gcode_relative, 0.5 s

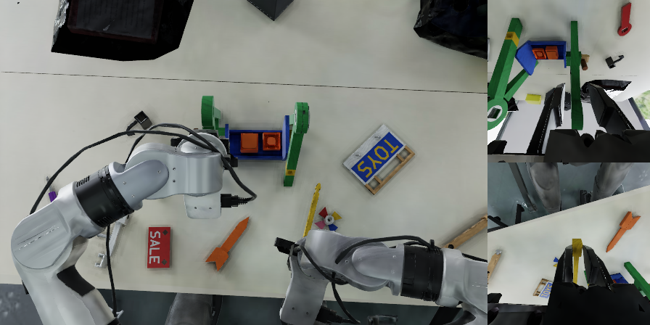R 169 -68 83, -6 9 -99, 19 98 8, 13. L 330 92 164, 45 4 -89, -8 100 1, 32. Camera 145 19 834, 24 2 -97, 10 -100 0

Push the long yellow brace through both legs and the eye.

T1 G91 G1 X-1.9 Y9.6 Z-21.7 A-3.0 B-2.3 C11.9 S0.0
T2 G91 G1 X0.1 Y-0.5 Z0.2 A0.0 B0.0 C0.0 S33.6
